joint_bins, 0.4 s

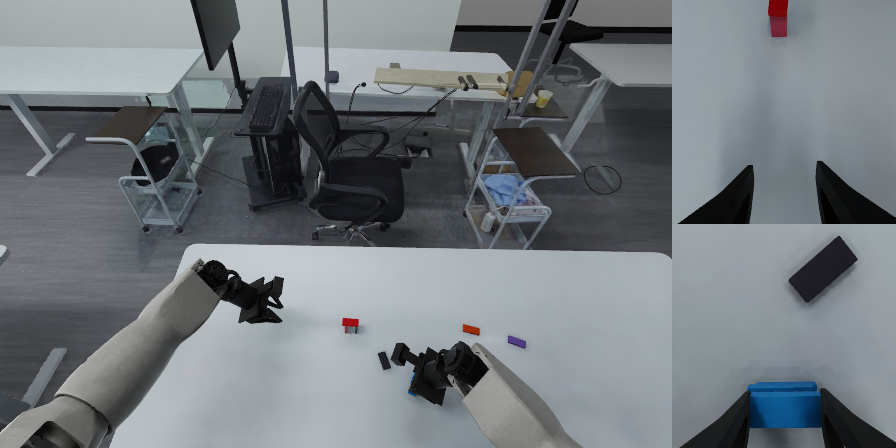R joints 2 -28 28 94 28 -42 53, 433 -136 33, 16 30 -94, 90 -43 2, 43. L joints 24 37 -39 -69 -3 0 68, 575 208 105, -1 -64 -77, -100 1 0, 38. Torso joints -170. Base. Camera 159 61 887, 68 0 -73, 0 -100 0

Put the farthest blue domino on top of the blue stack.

129 128 128 128 128 129 128 168 128 128 128 128 128 128 128 110 128 128 128 128
